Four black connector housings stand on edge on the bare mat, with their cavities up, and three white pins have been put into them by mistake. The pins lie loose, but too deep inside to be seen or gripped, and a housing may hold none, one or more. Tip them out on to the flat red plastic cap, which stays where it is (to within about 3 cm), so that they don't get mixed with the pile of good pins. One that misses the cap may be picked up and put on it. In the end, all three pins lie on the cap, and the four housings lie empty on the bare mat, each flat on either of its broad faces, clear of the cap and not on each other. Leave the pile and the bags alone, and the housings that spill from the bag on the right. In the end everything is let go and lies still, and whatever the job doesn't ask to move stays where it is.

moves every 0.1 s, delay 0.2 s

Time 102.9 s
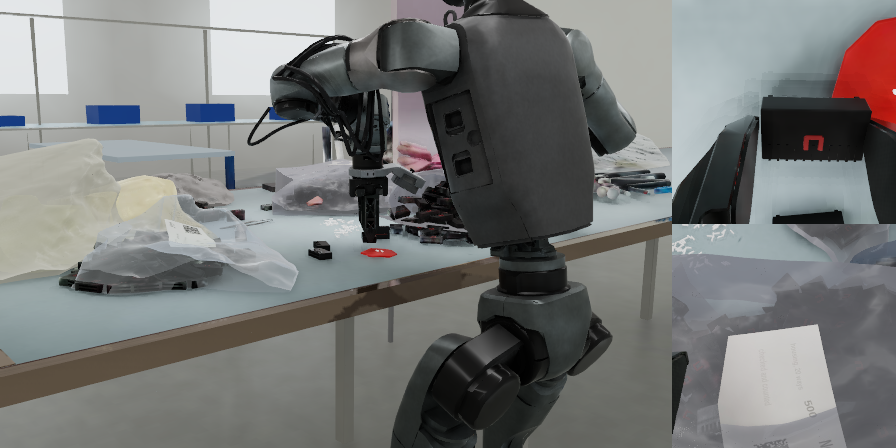C510 R565514581429560538549502587082e609509534 L511555528503600500504500400038e484494498

L511498490500494493490
L509498491500494493490
L508499494500496495490
L507499494500496495490
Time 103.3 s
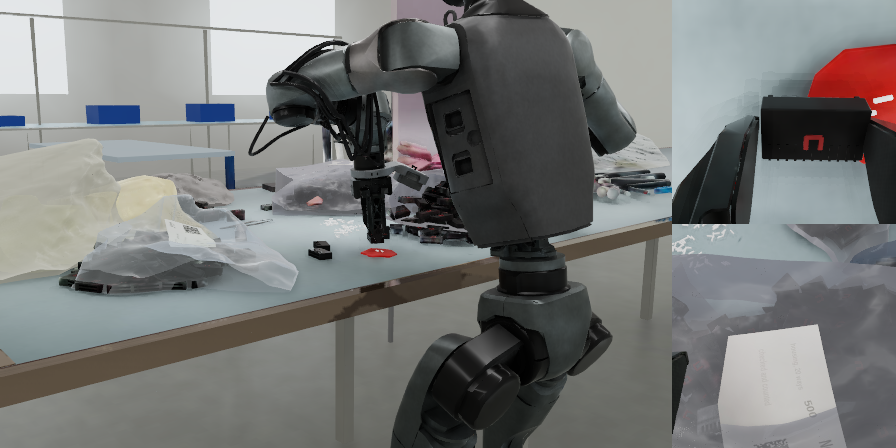C510 R565514581429560538549502587082e609509534 L514554525510599501513500401038e483496495

L507499494500495495490
L508499493500495494490
L508499494500495494490
L507499494500496494490
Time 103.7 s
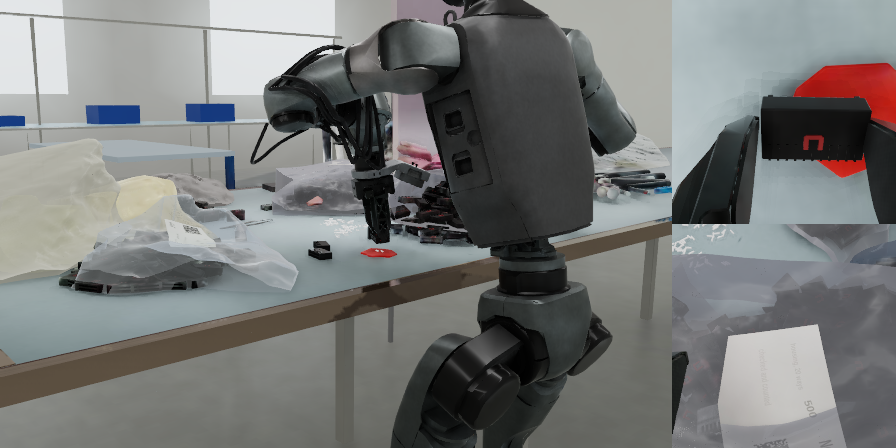C510 R565514581429560538549502587082e609509534 L516554524515599503518500402038e482498493

L506499494500496495490
L506500494500496495490
L505500495500497496490
L505500495501495494490
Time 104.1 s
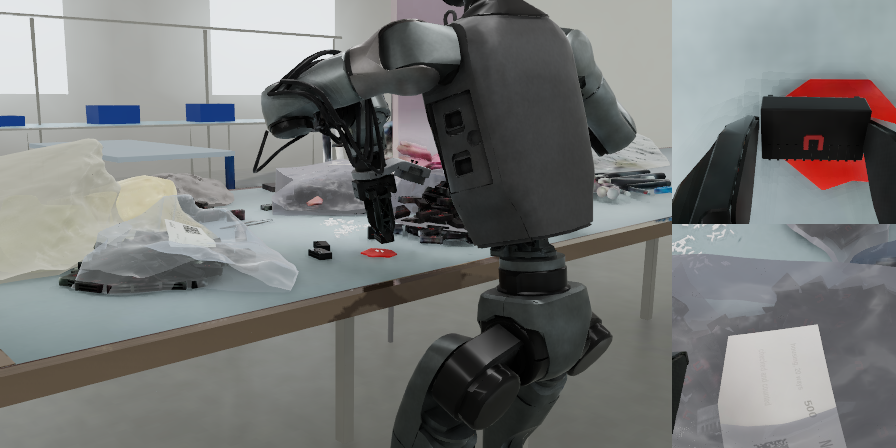C510 R565514581429560538549502587082e609509534 L517553522520598505524500403038e481500490

L506499495501492493490
L507499494502490491490
L506498497501493493490
L503498498503496489490
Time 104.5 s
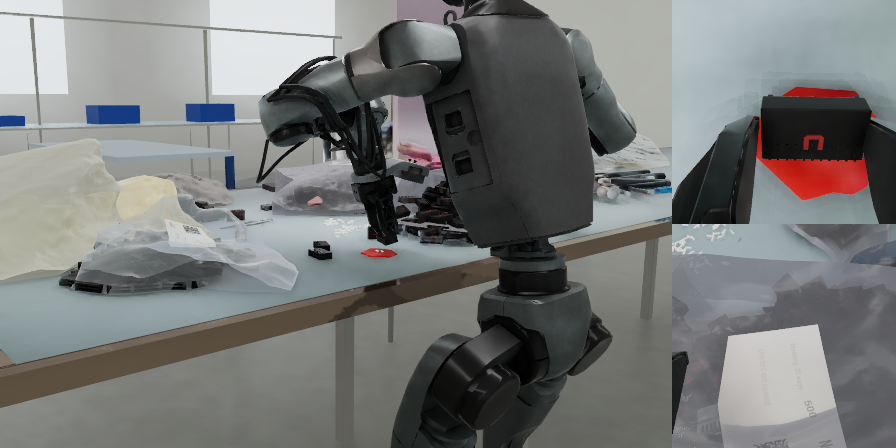C510 R565514581429560538549502587082e609509534 L518554521526596508531499405038e481502486

L503497499505497484490
L502497499507497479490
L505495501509499478490
L506494502510499478490
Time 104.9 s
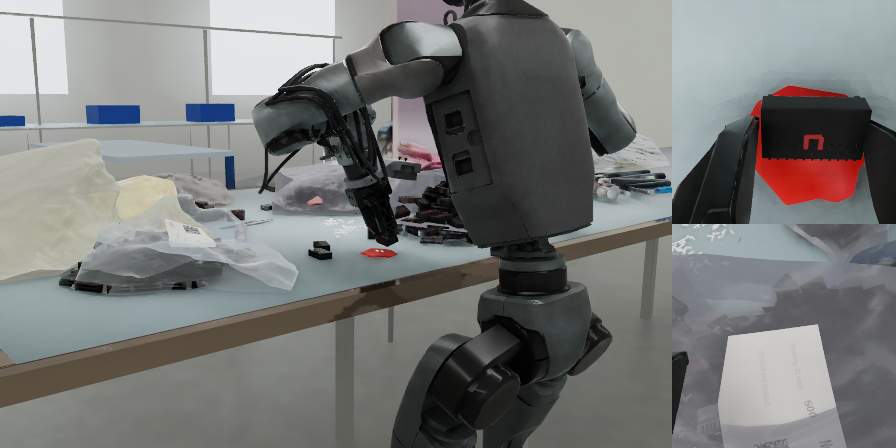C510 R565514581429560538549502587082e609509534 L518554520538592514539499408038e479505478

L506494502510499478490
L506493502510498477490
L504494502510498478490
L504494502511497478490e510514481
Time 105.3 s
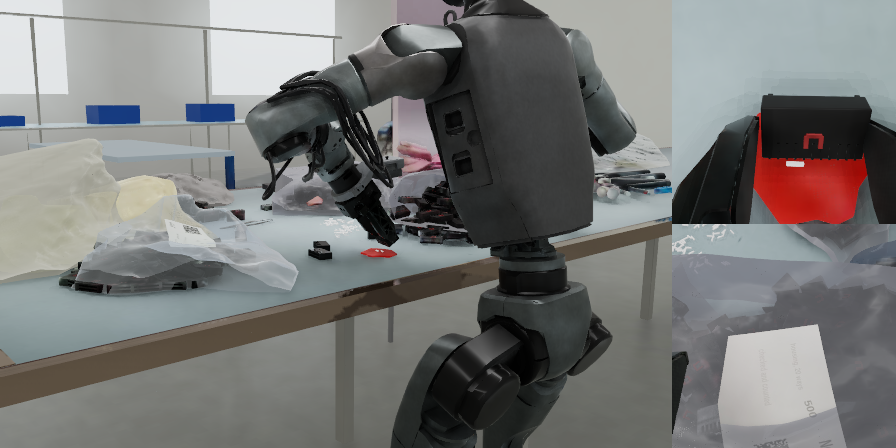C510 R565514581429560538549502587082e609509534 L519553520558578525541498409038e479506467

L504494502511497478490e512516485
L503493503510497481490
L502493503509498483490
L503495501505499489490
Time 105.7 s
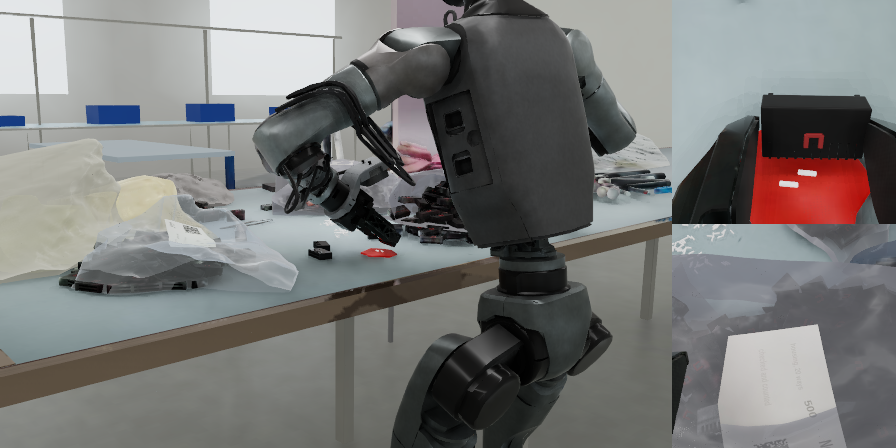C510 R565514581429560538549502587082e609509534 L520553520573558535545498410038e482510460

L503497499502499493490
L503498498500500497490
L503499498500500497490
L503499497
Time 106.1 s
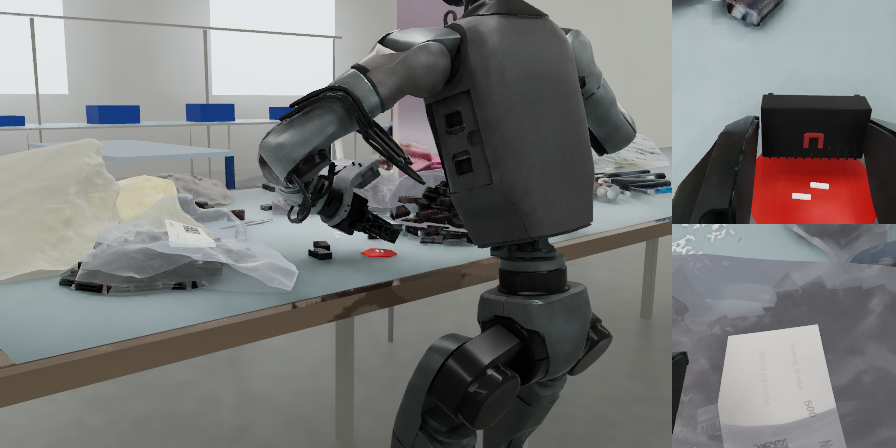C510 R565514581429560538549502587082e609509534 L519552522578549540546500411038e484512460

L504499497
L504499497
L504499497
L503499497
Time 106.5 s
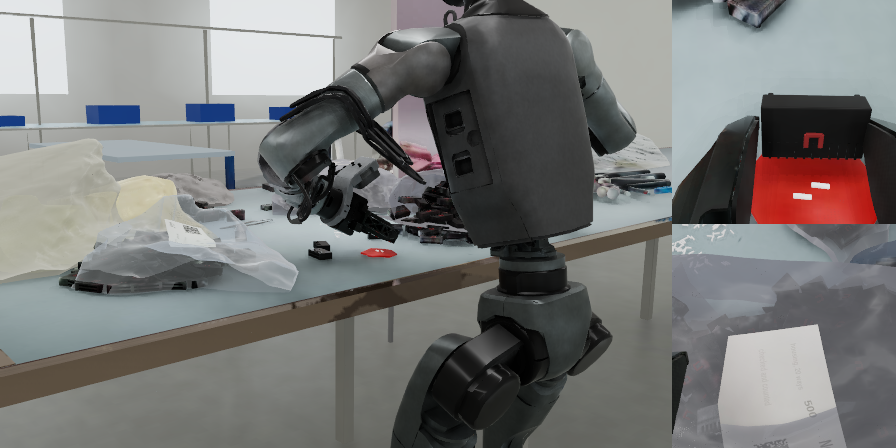C510 R565514581429560538549502587082e609509534 L519552522578548540546500411038e484512459

L504499497
L504499497
L504499497
L503499497
L502500499496502505490
L501500500493504513490
L498502501491505519490
L496505501490505520490
L493506504490504519490
L492507505490504518490
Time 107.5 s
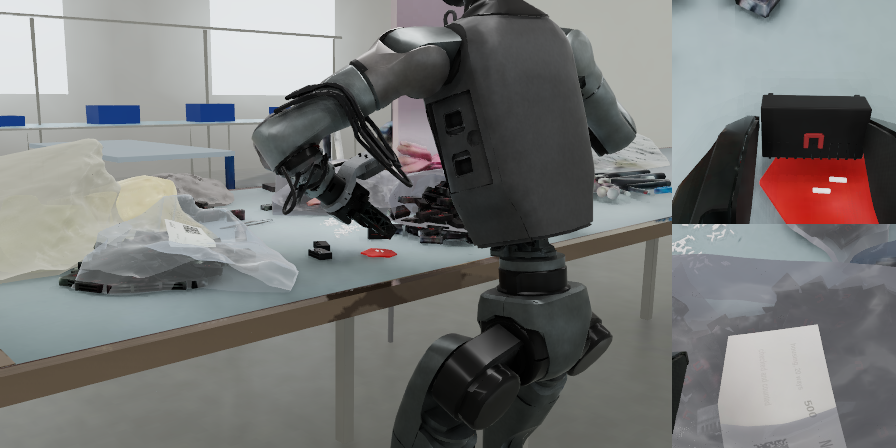C510 R565514581429560538549502587082e609509534 L518550523572559535542502409037e482510462

L495507502492503513490
L493507501492503512490
L492506503493503513490
L491505505493503513490
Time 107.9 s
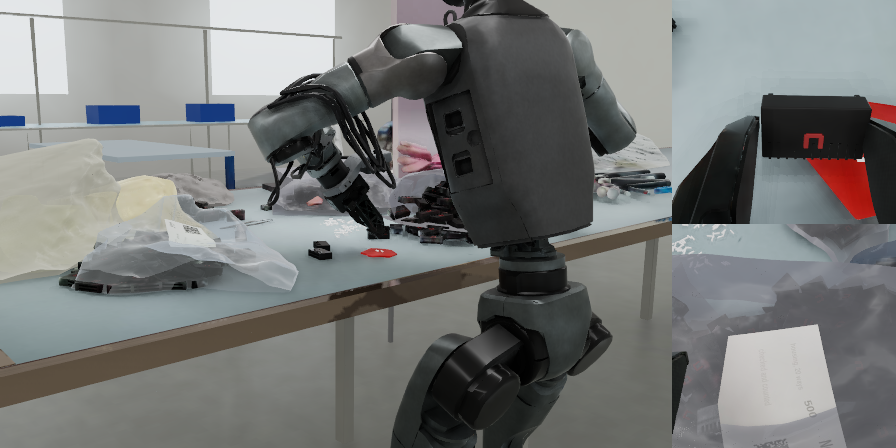C510 R565514581429560538549502587082e609509534 L514551527557578526537504407037e479507471

L490508505492503513490
L490508505492503513490
L490507505493503513490
L492506502495501509490
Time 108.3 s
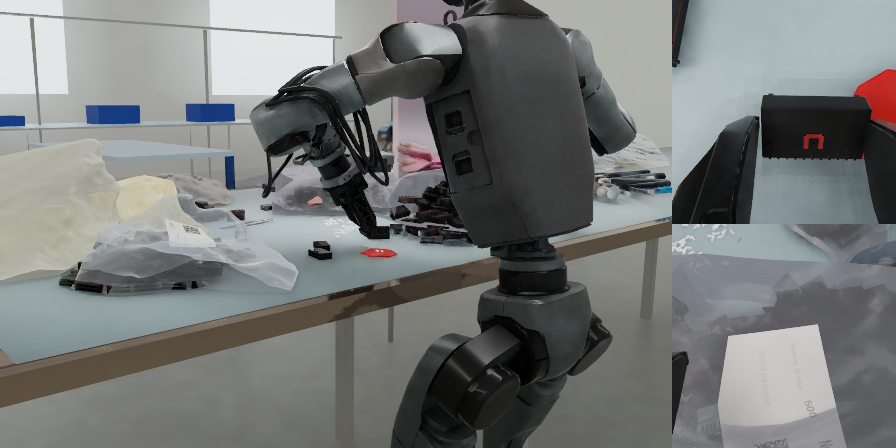C510 R565514581429560538549502587082e609509534 L511552530544588519532504405037e479505478

L492506501495501509490
L493505502495502509490
L493505504495502509490
L493505503495501509490
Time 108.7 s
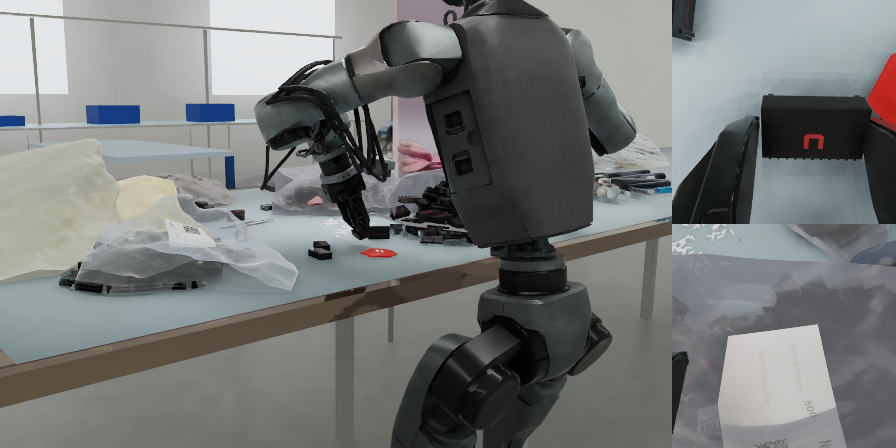C510 R565514581429560538549502587082e609509534 L508553532533593513529503404037e480503484

L494505502496501507490
L495504502496502508490
L495504502496502507490
L496504502497502507490
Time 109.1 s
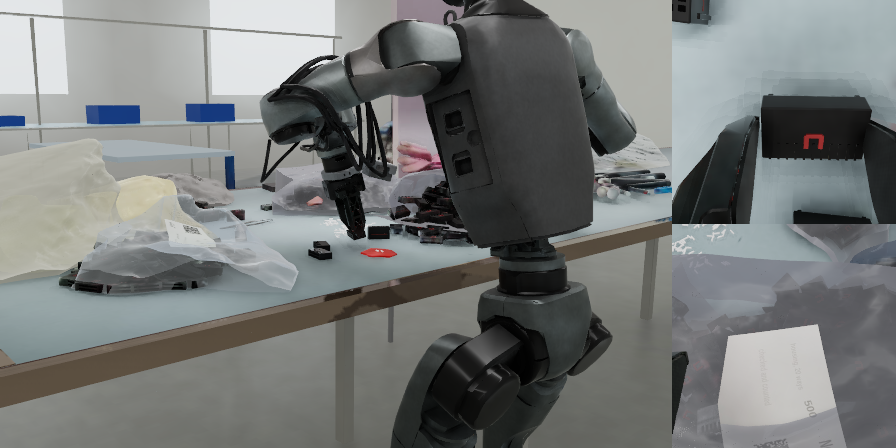C510 R565514581429560538549502587082e609509534 L506554534524597508527502404037e481502489

L495504501497501507490
L496503502497501507490
L496503502497501507490
L496503501497501505490
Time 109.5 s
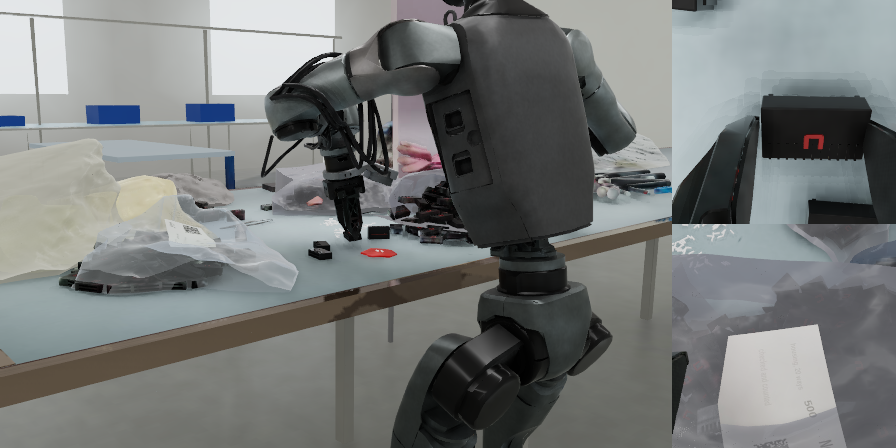C510 R565514581429560538549502587082e609509534 L504555535515599505525501403037e483501492

L496504500497501505490
L497504501497501505490
L497504502498501505490
L496504502498501505490
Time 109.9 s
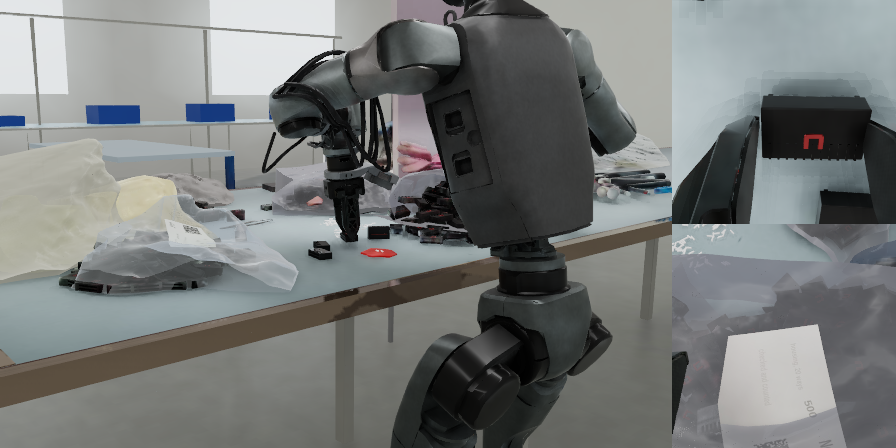C510 R565514581429560538549502587082e609509534 L503556536509600502523500403037e484500495

L496504502498501505490
L497504501498501505490
L498503500498501503490
L499502499
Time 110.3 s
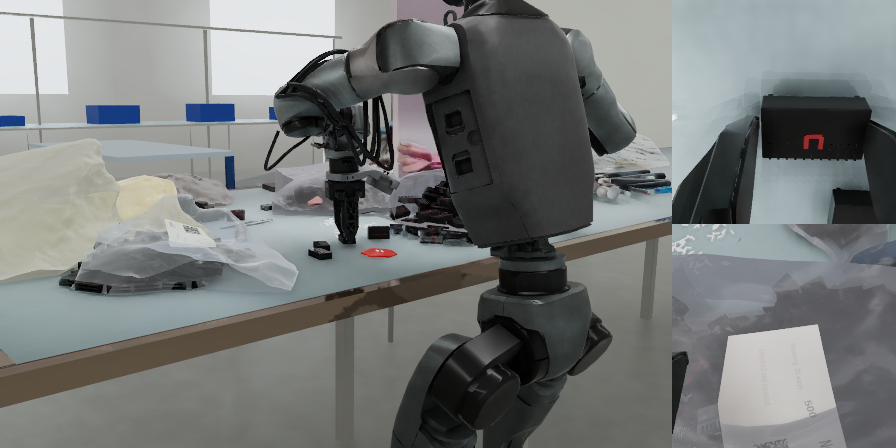C510 R565514581429560538549502587082e609509534 L502557537503600500522500402037e485500497

hold
hold
hold
hold
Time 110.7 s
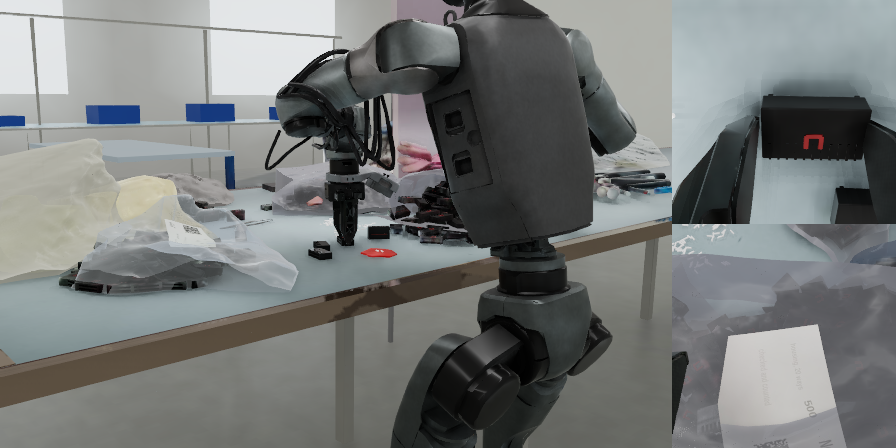C510 R565514581429560538549502587082e609509534 L501558537501600499522499402037e486500498

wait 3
L502494502501500498514
L504489504501500497511
L507486505501500495508
L510488507501500491500
L513490508502501487500
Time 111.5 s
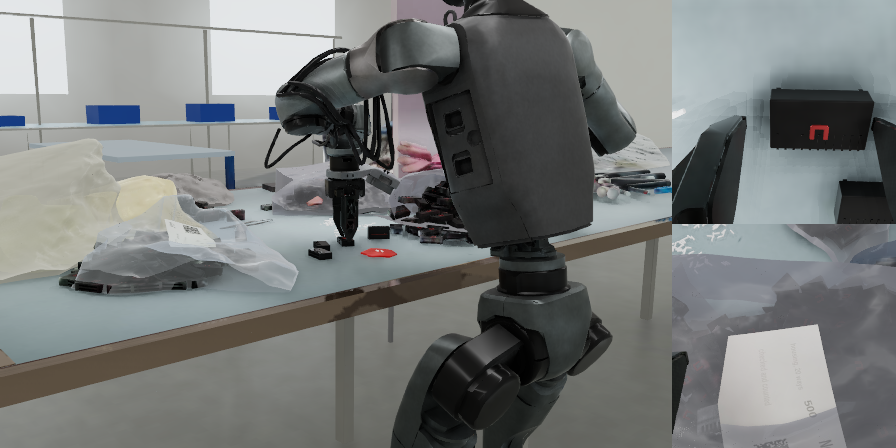C510 R565514581429560538549502587082e609509534 L502556538502600500521500402047e486499498

L513491509502500485500
L511494506502500488500
L511496506501500489500
L511497506501500489500
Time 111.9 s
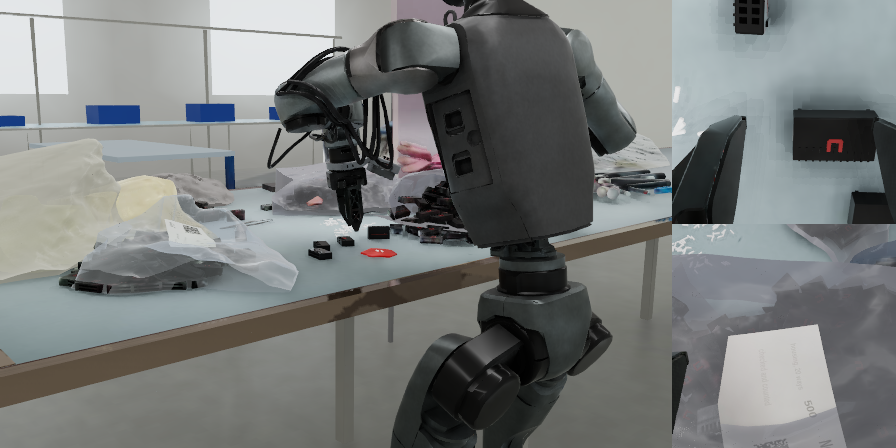C510 R565514581429560538549502587082e609509534 L505552541514599502520499402047e485498498

L511497507501500489500
L512497506501500489500
L511497506501500490500
L509498504501500492500
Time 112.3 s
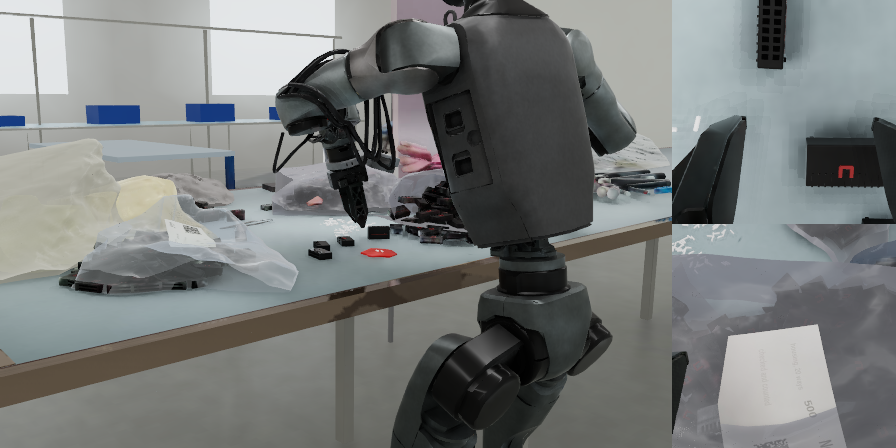C510 R565514581429560538549502587082e609509534 L508551543524597504519499402047e486499498

L509499504501500492500
L508499503501500492500
L509499504501500491500
L508499504501500492500
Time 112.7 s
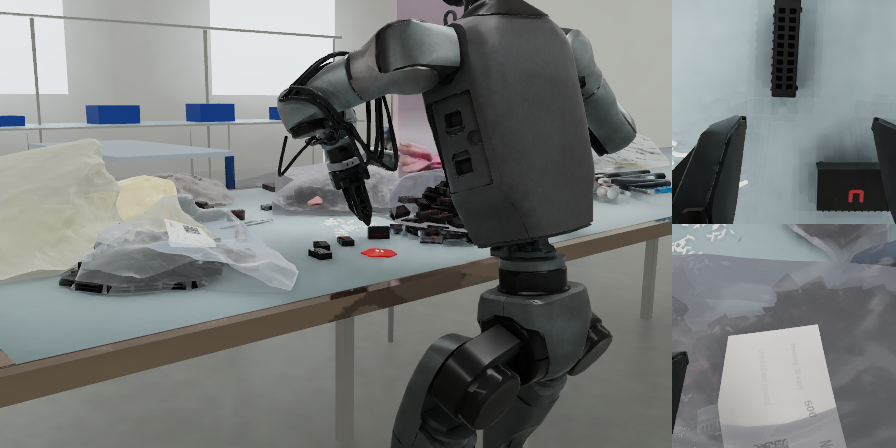C510 R565514581429560538549502587082e609509534 L510551545532595505519499402047e487500498

L508499504501500492500
L507499503501500493500
L507498503501500493500e500498501
L508498503501500493500e500498501
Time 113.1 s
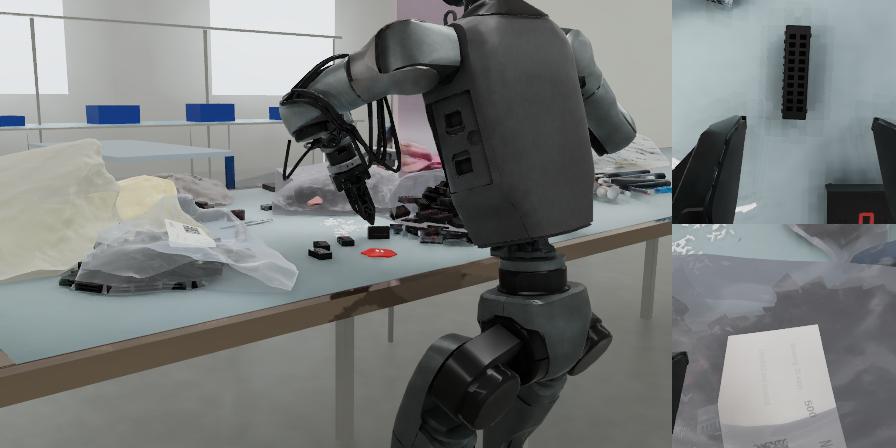C510 R565514581429560538549502587082e609509534 L512551547539592506518499402047e487501499

L507499502500500494500
L506500502501500493500
L507499503501500491500
L507499503501500489500
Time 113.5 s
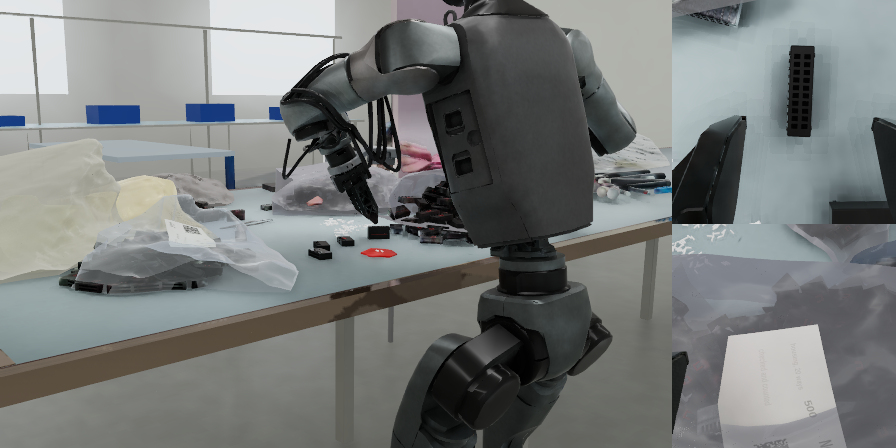C510 R565514581429560538549502587082e609509534 L514551547544590507518499402047e487501499

L507498504502500489500
L507498503502500490500
L506498502501500493500
L504498501500500495500
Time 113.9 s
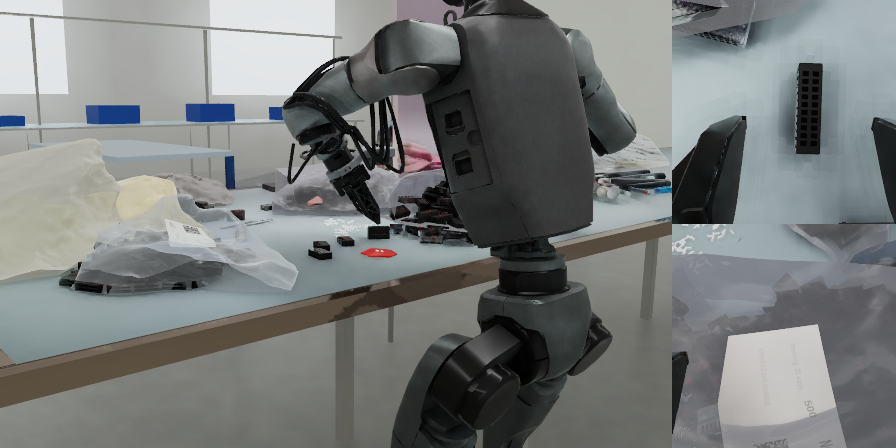C510 R565514581429560538549502587082e609509534 L515551549551586508517499402047e488502499

L503499500500500497500
L503499500
L504499500
L504499500
